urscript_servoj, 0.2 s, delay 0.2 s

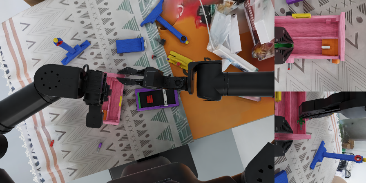R joints -49 -68 93 -128 -51 5 -4, 346 -17 63, 37 78 -50, 91 -42 0, 15. L joints -75 35 -90 -109 -21 -39 -87, 308 69 62, 1 -1 -100, 42 91 0, 9. Camera 271 -55 808, -1 -1 -100, -31 -95 1
servoj([-0.8639, -1.1839, 1.6260, -2.2285, -0.8838, 0.0915, -0.0670]) # right
rq_move(219) # right
servoj([-1.3142, 0.6131, -1.5672, -1.8960, -0.3669, -0.6801, -1.5173]) # left
rq_move(234) # left

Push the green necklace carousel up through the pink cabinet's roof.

rq_move(255) # right
servoj([-1.3272, 0.5955, -1.6221, -1.8638, -0.4046, -0.6801, -1.4568]) # left
rq_move(255) # left
